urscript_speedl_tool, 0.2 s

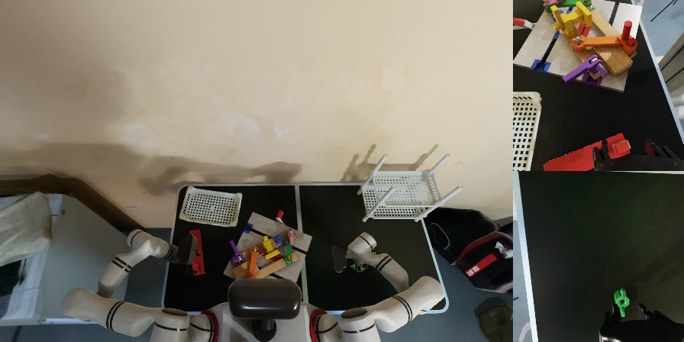R 428 1262 271, 22 98 2, -6 -1 100, 32. L -245 1177 255, 33 94 1, -13 5 -99, 59. Camera 1329, 0 87 50, 100 0 0

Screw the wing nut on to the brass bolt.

speedl(in_tool([-0.014, -0.005, 0.027, 0.04, 0.42, 0.01]), a=5) # right
rq_move(121) # right
speedl(in_tool([0.000, 0.000, 0.000, 0.00, 0.00, 0.00]), a=5) # left
rq_move(17) # left
